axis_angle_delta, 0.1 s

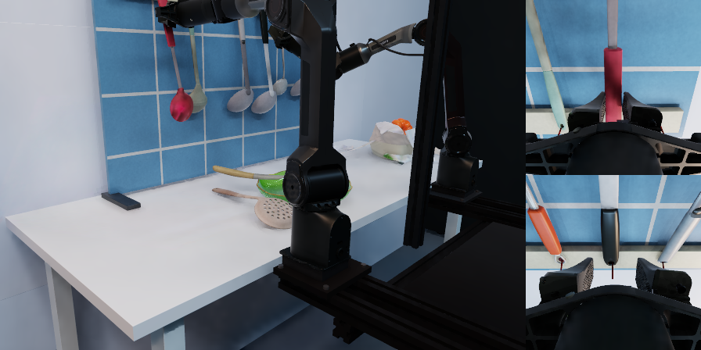R 493 -149 431, 89 0 47, 1 100 -1, 46. L 529 213 445, 100 0 -6, 0 100 0, 23. Camera -402 839 358, 67 -69 -27, -72 -70 1

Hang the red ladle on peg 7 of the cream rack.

right position: 0.0 0.0 0.0; rotation: 0.11 0.55 -0.83 0.1; gripper: 4.6
left position: 0.6 -0.3 -1.6; rotation: 0.20 0.84 -0.51 1.9; gripper: 0.0
